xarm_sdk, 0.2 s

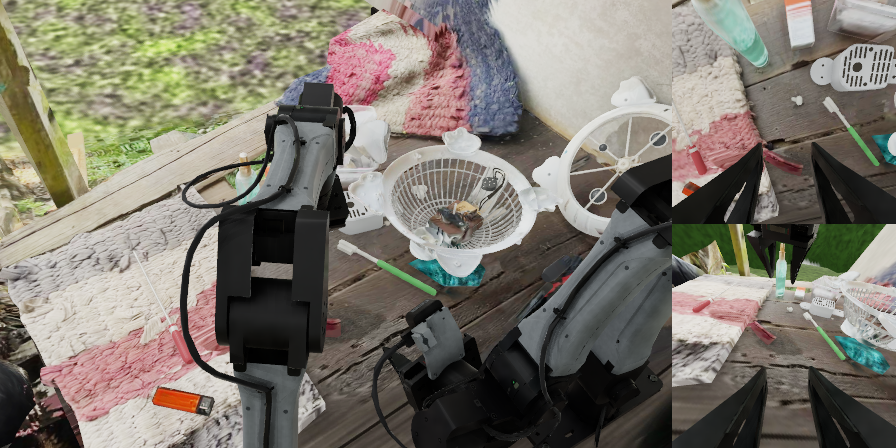R 168 -49 74, 93 7 -35, 11 -99 10, 44. L 382 -18 109, 28 0 -96, -26 -96 -7, 51. Camera -227 280 896, 57 -33 -75, -51 -86 -1
right.set_servo_cartesian([168.3, -49.5, 74.3, 164.2, -68.5, 21.2])
right.set_gripper_position(377)
left.set_servo_cartesian([382.1, -17.8, 108.6, -175.7, -15.5, -16.1])
left.set_gripper_position(441)

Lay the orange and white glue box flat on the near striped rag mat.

right.set_servo_cartesian([168.3, -49.6, 74.3, 164.2, -68.4, 21.3])
right.set_gripper_position(384)
left.set_servo_cartesian([434.3, -47.6, 107.2, -174.7, -25.2, -22.6])
left.set_gripper_position(443)
